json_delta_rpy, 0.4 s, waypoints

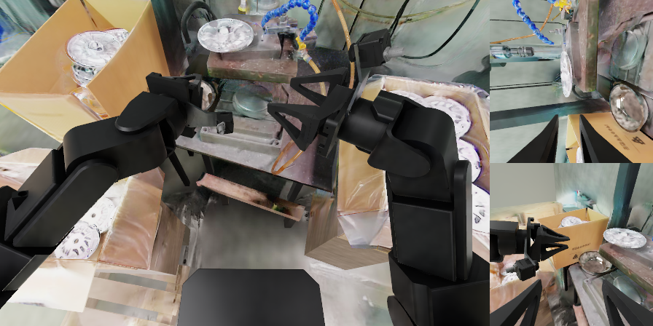R 465 -35 441, 58 81 -13, 81 -58 -1, 63. L 550 117 393, 93 -30 -21, -20 6 -98, 22. Base. Camera 218 25 668, 51 0 -86, 1 -100 0

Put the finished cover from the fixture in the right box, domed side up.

{"right": {"position": {"x": 0.1, "y": -0.8, "z": -0.3}, "rotation": {"roll": 0.4, "pitch": 0.6, "yaw": -0.5}, "grip": 0.64}, "left": {"rotation": {"roll": -0.6, "pitch": 0.5, "yaw": 0.4}, "grip": 0.21}, "base": {"forward": 19.5, "left": 0.3, "turn_left": 0.0}}
